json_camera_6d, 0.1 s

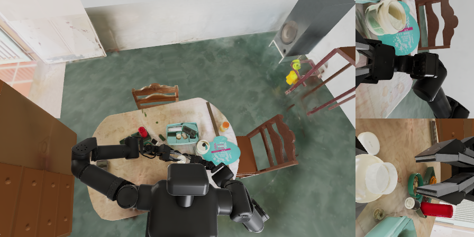R 21 285 1149, -92 -9 39, 26 -88 40, 55. L 8 243 1057, 89 30 34, -14 90 -41, 26. Camera 1204, 2 -41 -91
{"right": {"position": [0.021, 0.285, 1.149], "rotation": [-0.308, -0.467, -0.829, 0.255, -0.880, 0.401], "gripper": 0.055}, "left": {"position": [0.008, 0.243, 1.057], "rotation": [0.432, -0.318, -0.844, -0.143, 0.899, -0.413], "gripper": 0.026}}

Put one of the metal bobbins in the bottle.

{"right": {"position": [0.021, 0.285, 1.148], "rotation": [-0.307, -0.467, -0.829, 0.255, -0.880, 0.401], "gripper": 0.015}, "left": {"position": [-0.017, 0.221, 1.037], "rotation": [0.507, -0.228, -0.831, -0.189, 0.911, -0.366], "gripper": 0.026}}
